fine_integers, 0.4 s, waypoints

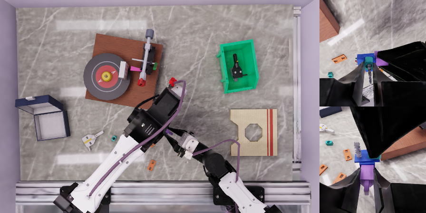R 271 -15 104, 51 86 -10, 86 -51 -1, 20. L 302 4 129, 7 -23 -97, -50 -85 16, 13. Camera 359 1 856, 0 1 -100, 0 -100 -1
27073,-1524,10364,-16844,-9507,-15156,2000,30163,415,12915,28343,-7497,1844,1282

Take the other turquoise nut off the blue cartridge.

26946,-1644,9836,-17050,-9568,-14965,0,30293,404,13289,28302,-7397,1999,0
